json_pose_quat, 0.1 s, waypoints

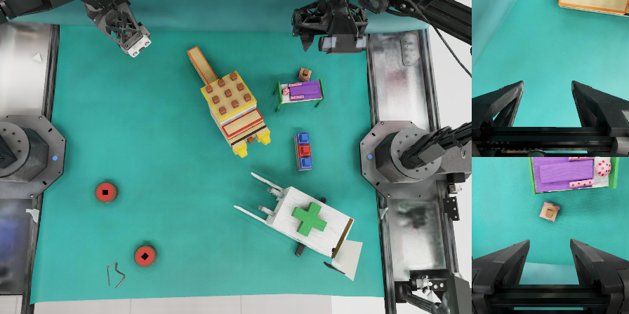R 246 -239 147, -14 -1 -99, -4 100 0, 48. L 233 176 198, 15 -17 -97, -78 -62 -1, 56. Camera -145 -12 826, 18 -5 -98, 0 -100 5
{"right": {"position": [0.246, -0.239, 0.147], "rotation": [0.071, 0.022, -0.997, 0.004], "gripper": 0.048}, "left": {"position": [0.233, 0.176, 0.198], "rotation": [0.044, 0.895, -0.431, 0.105], "gripper": 0.056}}

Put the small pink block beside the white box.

{"right": {"position": [0.245, -0.237, 0.119], "rotation": [0.089, 0.026, -0.996, 0.007]}, "left": {"rotation": [0.045, 0.896, -0.428, 0.108]}}
